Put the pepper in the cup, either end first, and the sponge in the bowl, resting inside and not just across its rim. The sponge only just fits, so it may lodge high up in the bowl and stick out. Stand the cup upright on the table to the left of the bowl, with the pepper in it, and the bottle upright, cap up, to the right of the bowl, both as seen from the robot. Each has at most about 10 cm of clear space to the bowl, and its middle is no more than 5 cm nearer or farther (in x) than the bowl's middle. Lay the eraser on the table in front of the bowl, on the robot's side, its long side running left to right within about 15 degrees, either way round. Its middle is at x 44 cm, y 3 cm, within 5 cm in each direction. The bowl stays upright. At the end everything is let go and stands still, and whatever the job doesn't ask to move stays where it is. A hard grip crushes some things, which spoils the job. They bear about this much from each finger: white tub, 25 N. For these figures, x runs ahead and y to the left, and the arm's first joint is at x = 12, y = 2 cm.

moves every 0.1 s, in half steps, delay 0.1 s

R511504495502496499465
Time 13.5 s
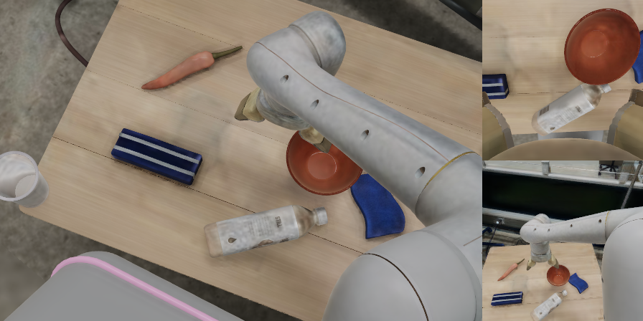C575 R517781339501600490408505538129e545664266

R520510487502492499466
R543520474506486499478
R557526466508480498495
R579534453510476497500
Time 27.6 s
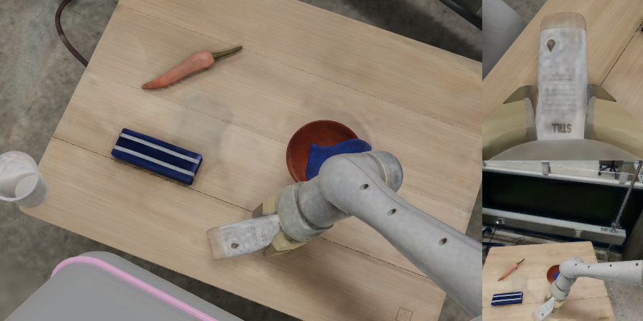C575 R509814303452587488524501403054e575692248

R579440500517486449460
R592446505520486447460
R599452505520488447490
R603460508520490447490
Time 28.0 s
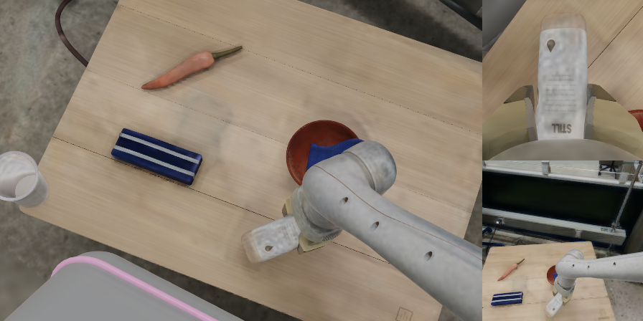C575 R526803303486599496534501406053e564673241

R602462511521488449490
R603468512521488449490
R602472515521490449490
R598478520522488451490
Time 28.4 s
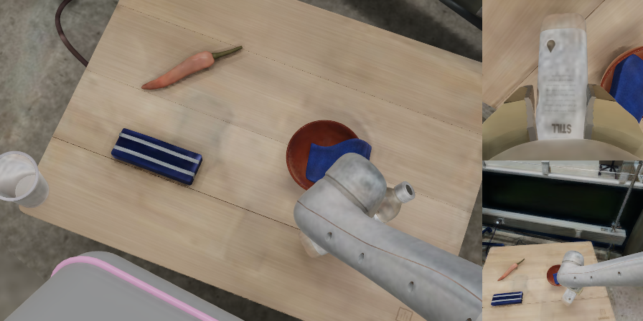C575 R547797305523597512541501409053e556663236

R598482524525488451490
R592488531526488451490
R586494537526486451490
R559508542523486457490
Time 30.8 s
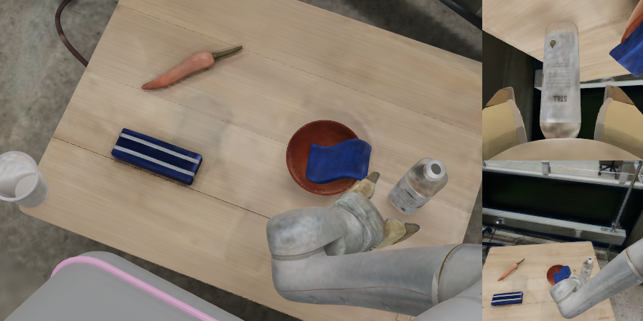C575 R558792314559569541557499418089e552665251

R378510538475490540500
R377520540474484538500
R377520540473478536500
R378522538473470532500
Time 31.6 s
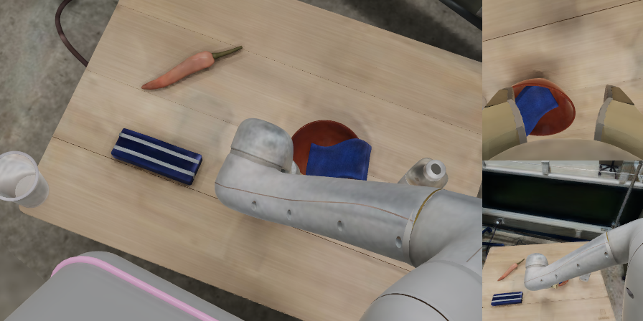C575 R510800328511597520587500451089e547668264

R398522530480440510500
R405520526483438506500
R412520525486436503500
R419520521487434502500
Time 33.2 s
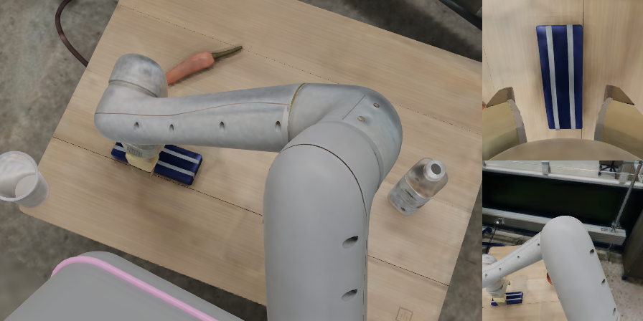C575 R460811341499600499538501592089e525685300

R495500503
hold
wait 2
R501508502
R500518500
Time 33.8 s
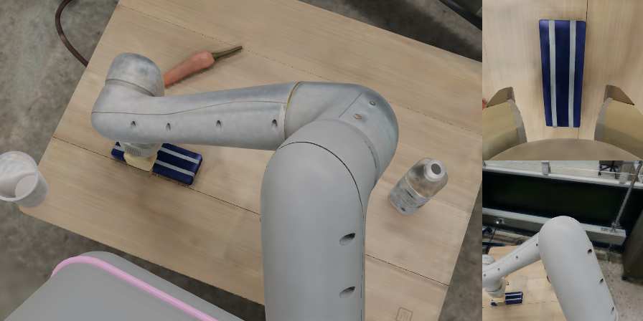C575 R459811342499600499535501594089e524686302

R499538498
R499552494
R502552490
R501544493
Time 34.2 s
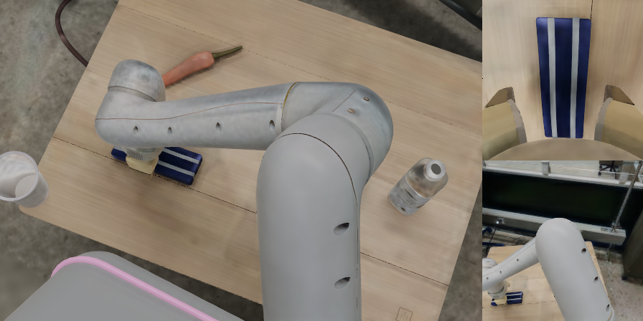C575 R459819342499600499535501594089e523690304

R500530496
R500520496
R501510497
R501504497
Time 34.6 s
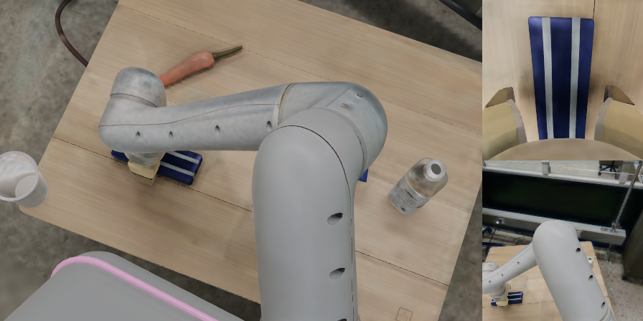C575 R459823341499600499535501594089e522692306

hold
hold
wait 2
R500500500500500500460
R500500500500500500460
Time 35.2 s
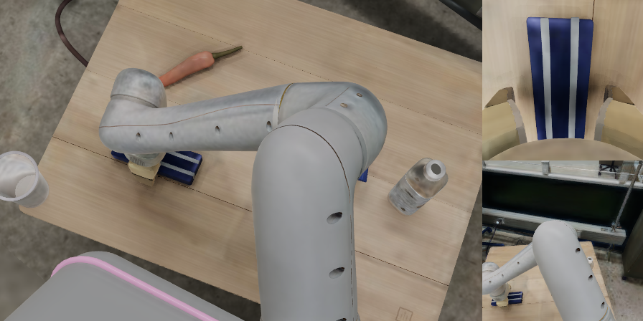C575 R459824341499600499535501594083e522692306

R500500500500500500460
R499500498500500500460
R500500500500500500460
R500500500500500500460
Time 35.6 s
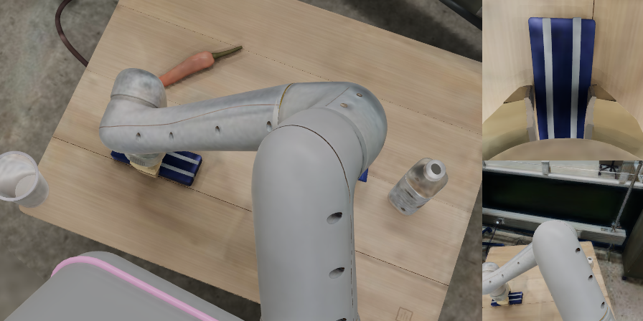C575 R459824341499600499535501594054e522692306

R500500500500500500460
R500486500
R501472497
R517454485
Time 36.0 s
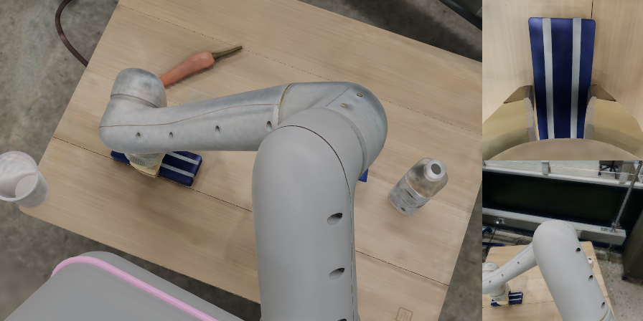C575 R459822341499600499535501594054e523691305

R535446471500502500490
R564454449500506500490
R581466434503506501490
R591480424502506499490
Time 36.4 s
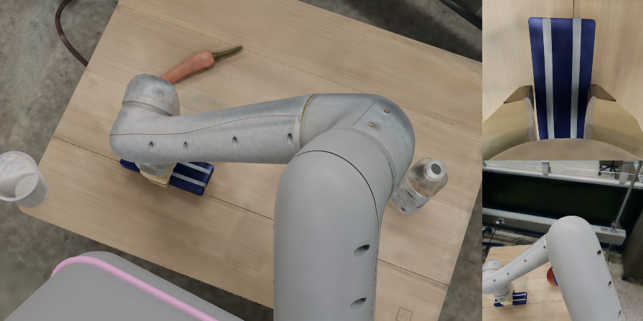C575 R467814332499600499537502593054e530684296

R591488424500506500490
R589494423500506500490
R591494424502508499490
R591494422502508499490
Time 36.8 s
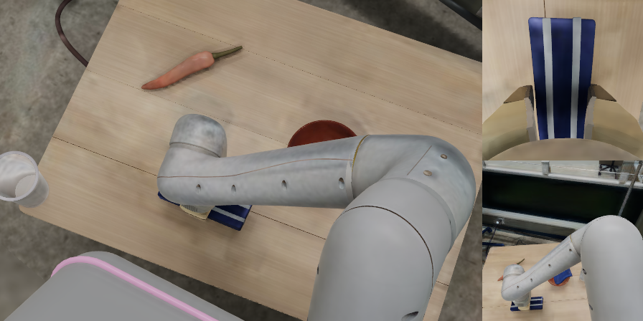C575 R485813316499600499540502592054e542676280

R591494424500506500490
R591498424500506500490
R591504422502508499490
R578518433502506499490
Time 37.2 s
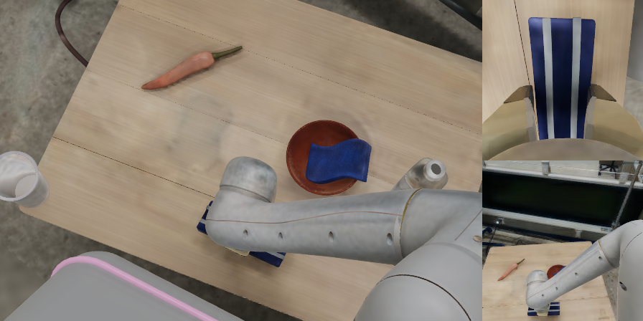C575 R502813300499600499543502590054e550671264

R566528444500504500490
R541538466
R525546478
R506536490
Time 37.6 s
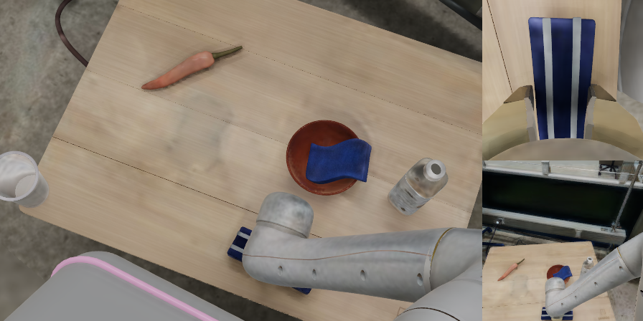C575 R514820291499600500545501589054e555671257

R504522494
R500508500
hold
hold
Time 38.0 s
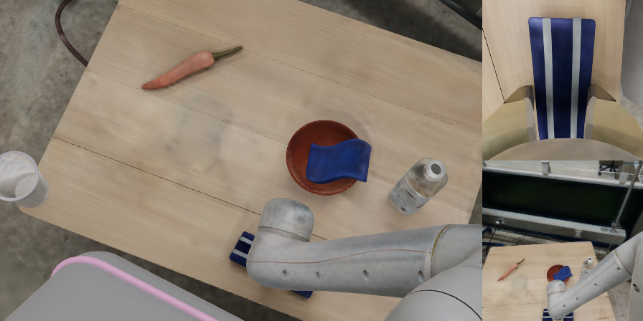C575 R514823290499600499545501589054e556673259

hold
R498500501500502500540
R500500500500502500540
R500500500500500500540
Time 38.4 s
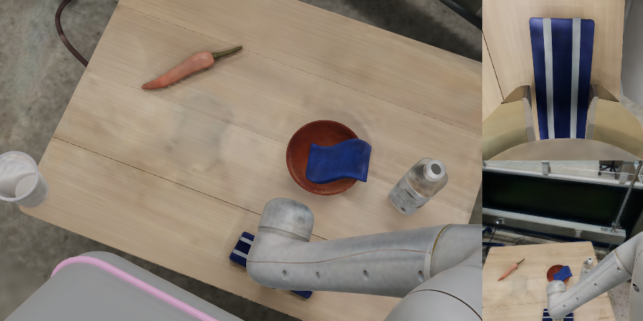C575 R514823290499600499546501589069e556673259

R500500500500500500540
R498484501500500500526
R498470501500500500513
R477452512503498501500
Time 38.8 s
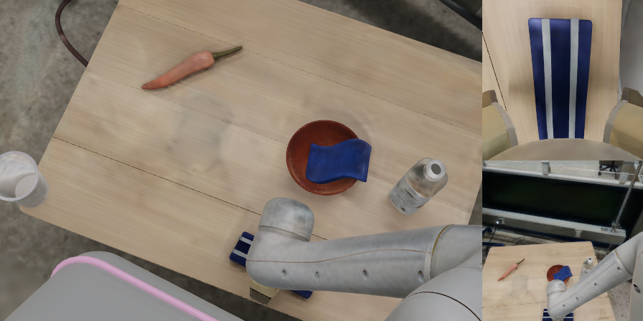C575 R514820290499600498546502589119e555671258

R455442518504498503500
R417450531505494504500
R389462539505492506500
R372470539505490509500
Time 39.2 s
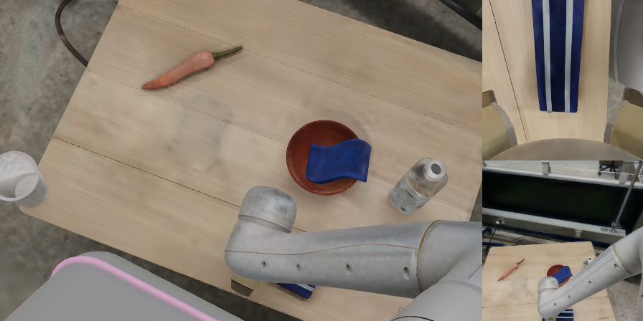C575 R499811295496600501543501590119e549667259

R373472538504490507500
R373474538504490507500
R372474536502488508500
R372474536502488508500
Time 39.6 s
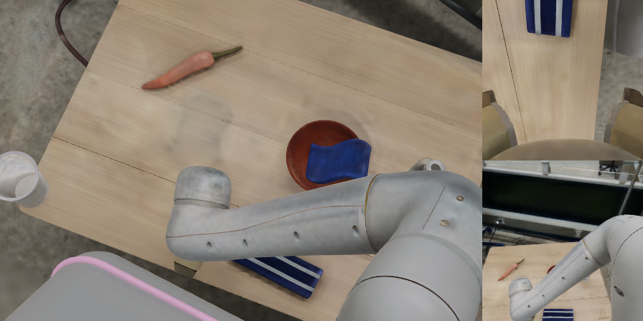C575 R475806302491600503537501593119e540669271

R372474534502490508500
R372474534502490508500
R372474536502490508500
R374476535502490508500
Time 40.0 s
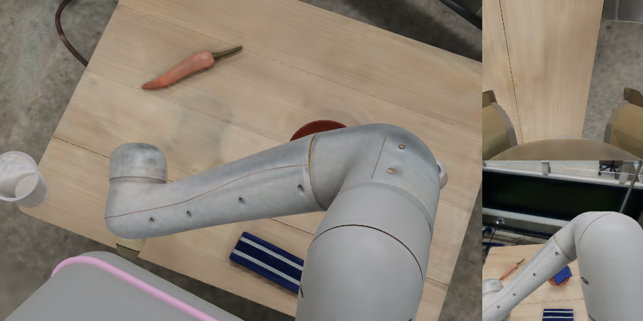C575 R449800310485599503530501595119e529672284

R376476534502492508500
R376476534502492508500
R375476537502490508500
R380478534501490506500
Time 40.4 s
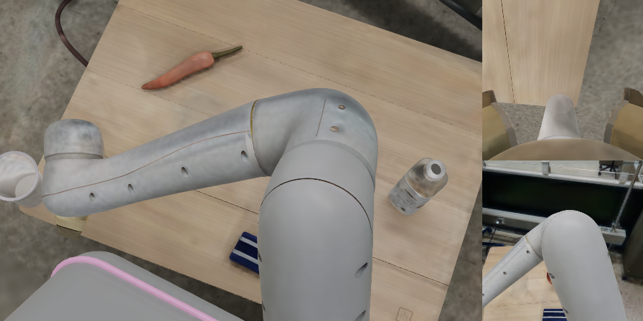C575 R427795317480598504525501597119e518675294

R386478531501492506500
R403482525501492506500
R419486521501494506500
R444490517
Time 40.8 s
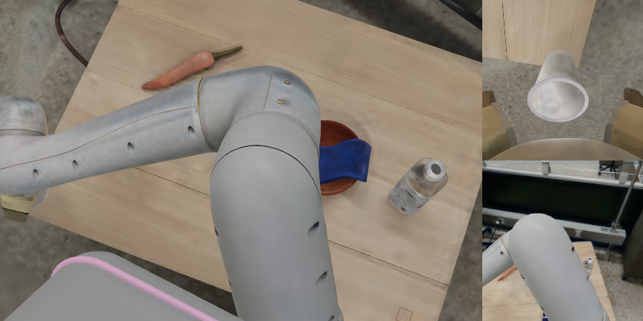C575 R406791323475597504519501598119e506679302

R457492513501498502500
R479496506
R492500502
hold
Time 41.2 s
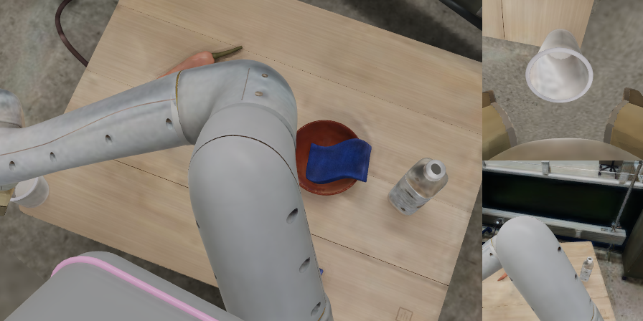C575 R399790325474596504518501598119e500681305

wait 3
R500512500
R500526500
R501544497
R503554496
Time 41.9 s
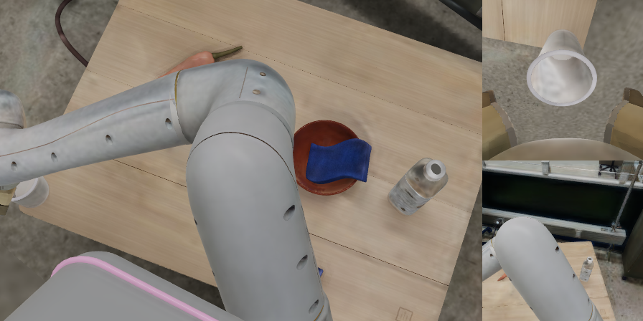C575 R399794325474596504518501598119e499682306

R503542496
R500528496
R500512496
R501506497
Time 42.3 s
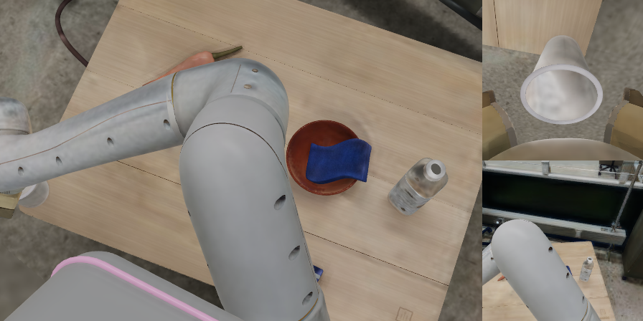C575 R399800325474596504518501598119e498685308

R501502497
hold
R501502497500500500494
R501502497500498500494
R499500498500498500487
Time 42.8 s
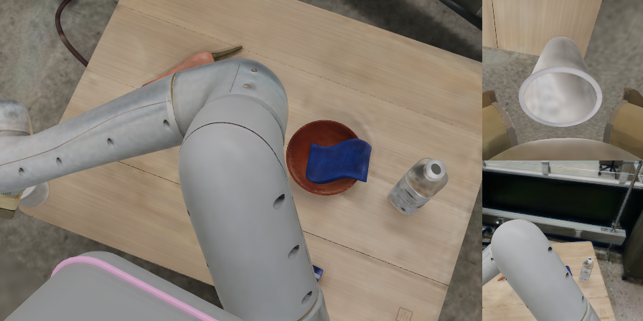C575 R399800325474596504518501598114e498685308

R500500500500500500487
R500500500500500500487
R500500500500500500487
R500500500500500500487
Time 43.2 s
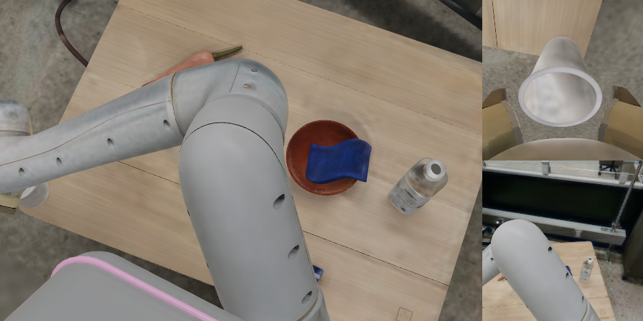C575 R399800325474596504518501598098e498685308

R500500500500500500487
R500500500500500500487
R500500500500500500487
R500500500500500500487
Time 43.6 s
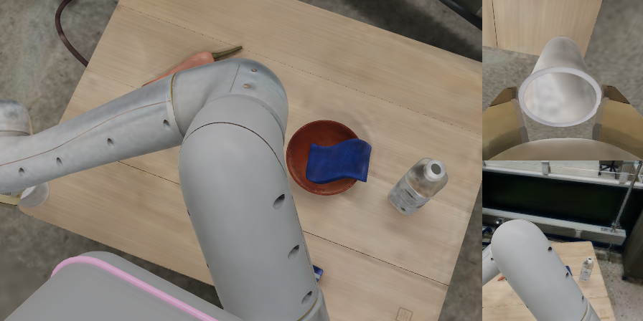C575 R399800325474596504518501598076e498685308

R500500500500500500487
R500500500500500500487
R500500500500500500494
R500500500500500500494
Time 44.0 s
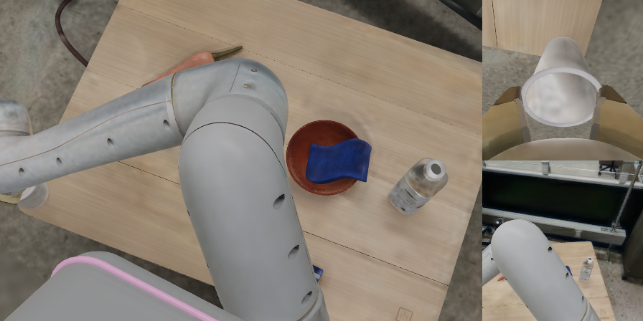C575 R399800325474596504518501598074e498685308

R502486499500500500494
R503470501500500500504
R528452510500510500500
R548442520501520502500
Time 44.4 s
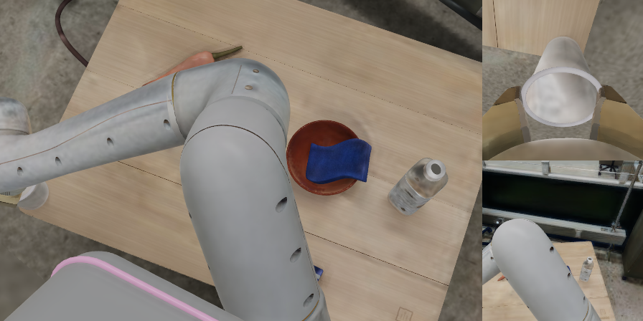C575 R401796325474597504520502598074e501682306

R586454532503532501500
R609470534500540500500
R623484538500544500500
R624490540502544499500
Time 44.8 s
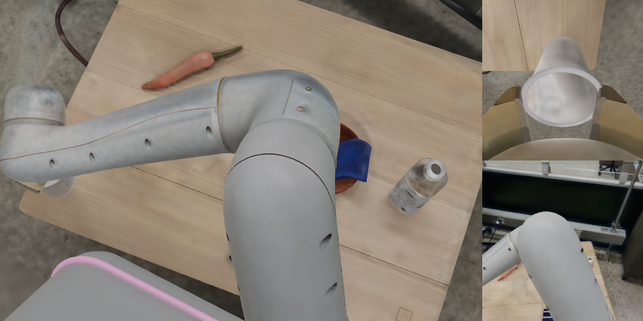C575 R417790330475596509541502591074e512677298

R626494539502544499500
R624494540502544499500
R626496539500544500500
R623496538500544500500
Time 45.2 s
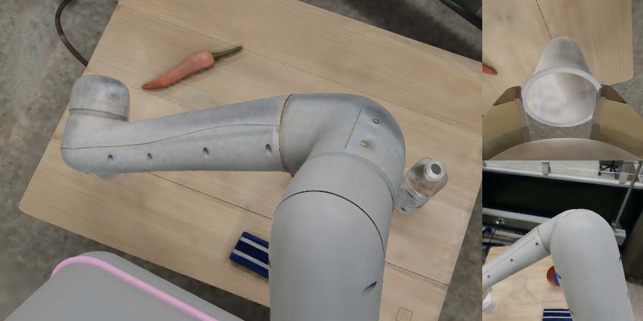C575 R441789337480597517567501574074e526672288

R625496537502544499500
R624496536502544499500
R626498536500544500500
R626498536500544500500
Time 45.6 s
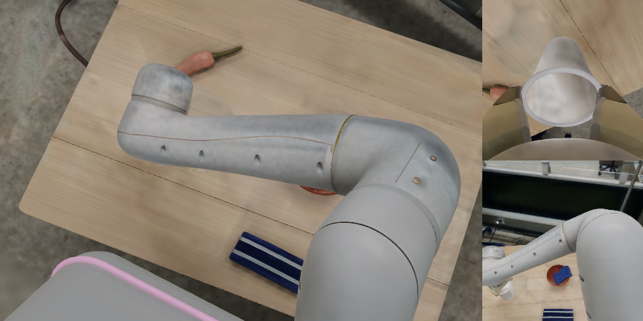C575 R469789345487597522588501547074e536670278

R623498538500544500500
R623502538502544499500
R609516532502540499500
R594530526500534500500
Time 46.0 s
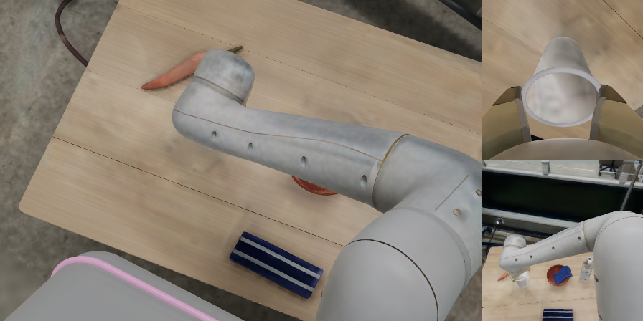C575 R489790352493596525598501522074e542670274

R558540517500520500500
R534548510500512500500
R513538503
R506526499
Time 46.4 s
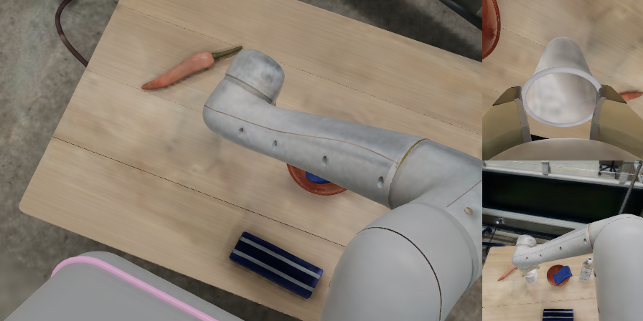C575 R501798355497596526600501508074e545673275

R500510500
hold
hold
hold
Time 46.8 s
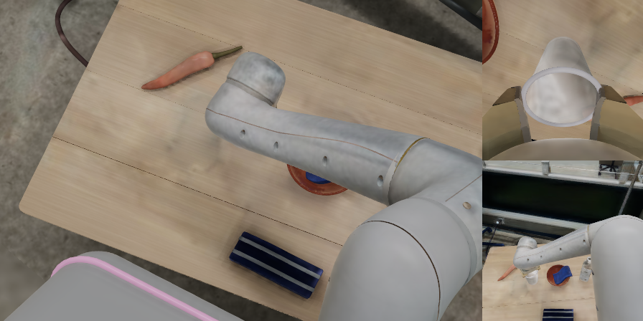C575 R501800355497596526600501508074e545674276

R501500502500500500528
R500500500500500500528
R500498500500500500519
hold
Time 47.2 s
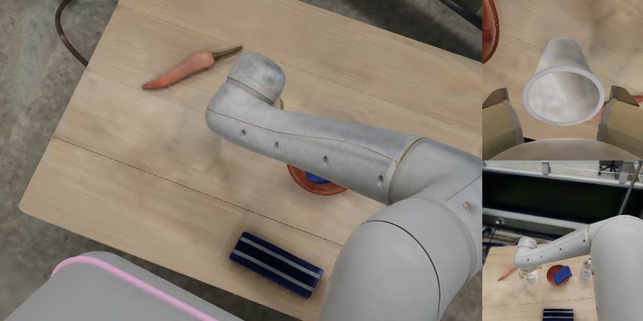C575 R501800355497596526600501508101e545674276

R499484503
R499470503
R492454520494516501500
R483448533487532500500
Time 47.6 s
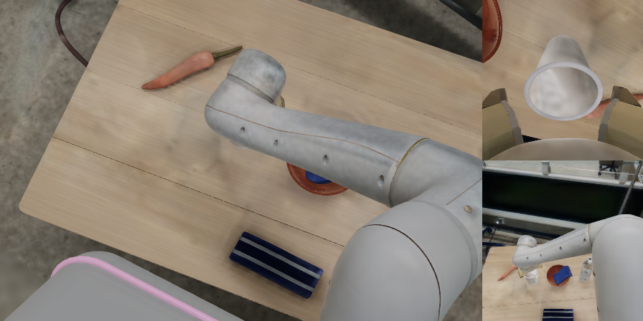C575 R501795355498597523600501503101e543674278

R469462554481546503500
R463480564478554505500
R459494566476556506500
R458496567475558508500
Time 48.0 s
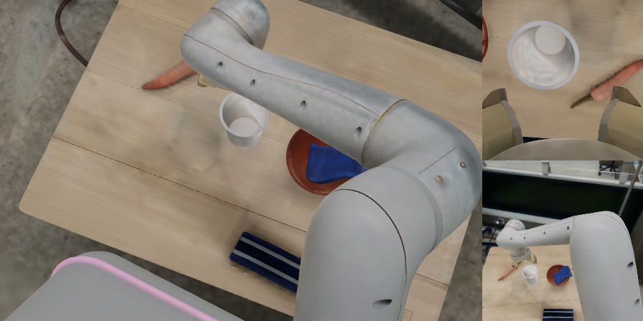C575 R496789365502599510596501471101e537677287

R459500566477558512500
R460504567479558515500
R464516566480558517500
R464528566482558518500
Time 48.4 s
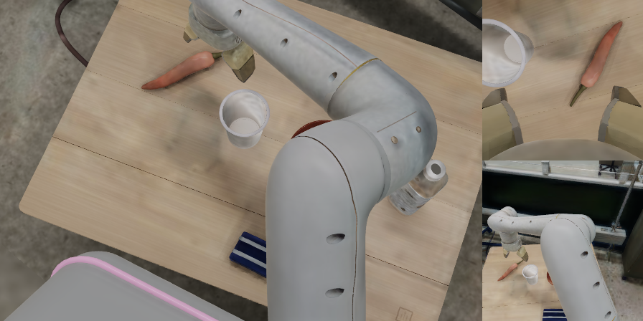C575 R488788378493600495574502433101e528688302

R470558556484552517500
R475578549489544517500
R486588530492526511500
R496582513496512505500
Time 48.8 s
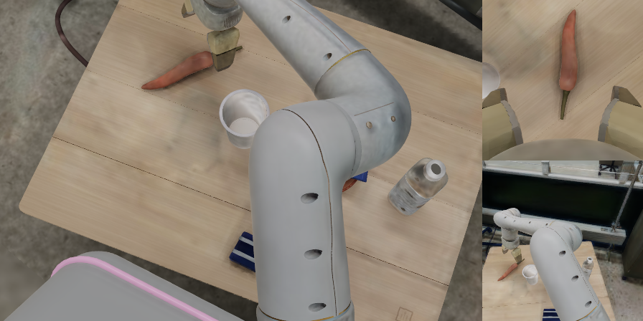C575 R482800389478597490547502412101e525702312

R497564504
R500546500
R500522500
R500506500
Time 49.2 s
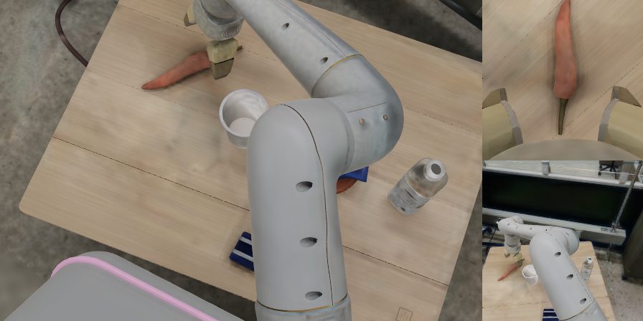C575 R482811390477597490544501410101e524709315

hold
hold
R501516502500500500468
R499532503500500500468
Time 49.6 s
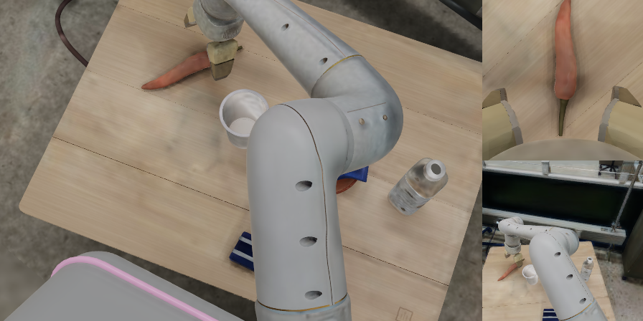C575 R482812390477597490543501410090e524711316

R498550501500500500480
R496558502
R498546501
R498530501
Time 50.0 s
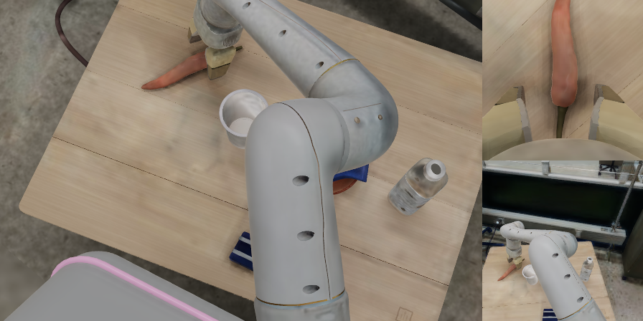C575 R481821391477597490543501410070e524715317

R501512502
R501504502
hold
hold
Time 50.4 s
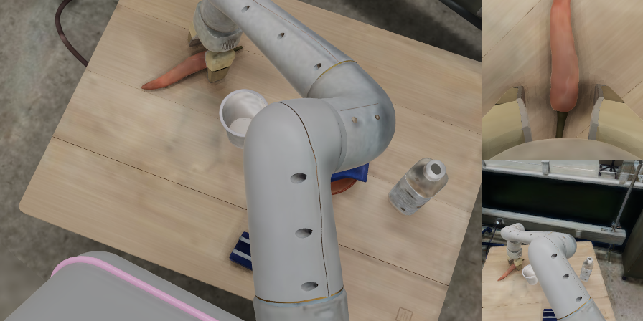C575 R481824391477597490543501410070e523717318

R501500502500500500460
R501500502500500500460
R500500500500500500460
R500500500500500500462
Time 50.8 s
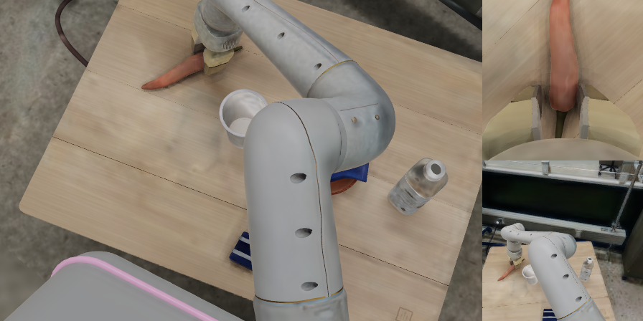C575 R481824391477597490543501410032e523717318

R500500500500500500474
R500500500500500500475
R500500500500500500475
R500500500500500500476
R504488500503496496490
R507476501504490491490
